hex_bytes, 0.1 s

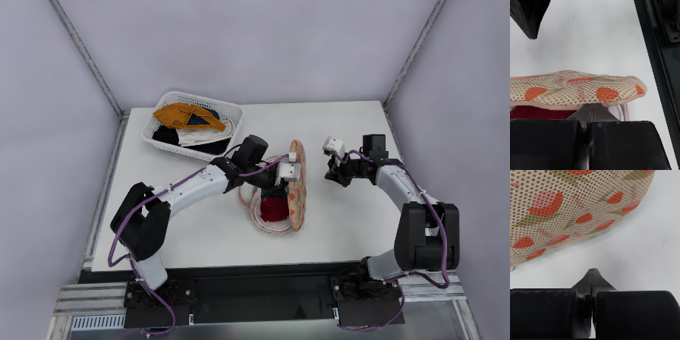R 231 841 505, -67 62 41, 50 -4 87, 0. L 92 793 408, 87 47 -12, -13 0 -99, 0. Camera 953, -1 85 53, 100 1 0

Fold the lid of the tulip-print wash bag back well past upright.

87486C7C87FE820809FFF8417FC840805809809FFF
